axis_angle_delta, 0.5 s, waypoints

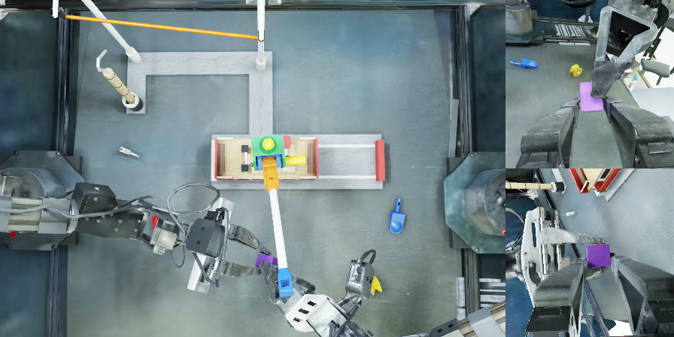R -112 -12 176, 59 59 -55, -35 -43 -83, 22. L -102 -1 167, -32 -91 -26, -93 26 24, 20. Camera -3 4 857, 8 2 -100, 1 -100 -2

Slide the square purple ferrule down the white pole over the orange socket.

right position: 0.0 0.0 0.0; rotation: 0.36 -0.93 -0.10 0.2; gripper: 0.0
left position: -0.1 0.0 0.0; rotation: -0.08 1.00 0.02 0.1; gripper: 3.5
